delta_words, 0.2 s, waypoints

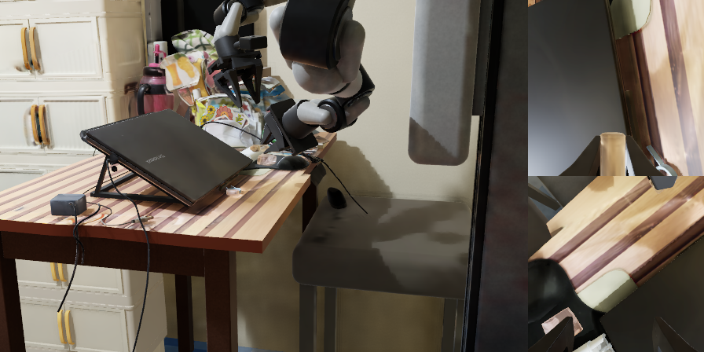R -35 147 1250, 32 90 -29, -81 10 -58, 42. L 4 225 1143, -56 56 61, 47 82 -32, 12. Camera 307, 0 24 97, 100 1 0

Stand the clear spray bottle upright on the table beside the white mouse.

R left 12 up 16 near 12 tipnear 2 cw 6 tipright 4 close 1 L left 5 up 6 away 6 tipnear 3 cw 10 tipleft 12 close 12
